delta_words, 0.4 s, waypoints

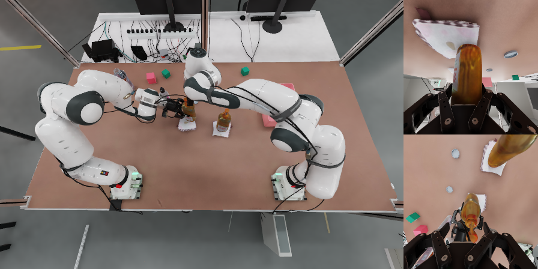R -99 795 536, -22 98 0, 17 4 -98, 89. L -99 932 530, 86 50 -6, 7 0 100, 72. Camera 1051, -1 93 36, 100 1 0

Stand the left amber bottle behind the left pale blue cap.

R right 35 down 19 near 23 tipnear 2 cw 17 tipleft 14 close 1 L close 40
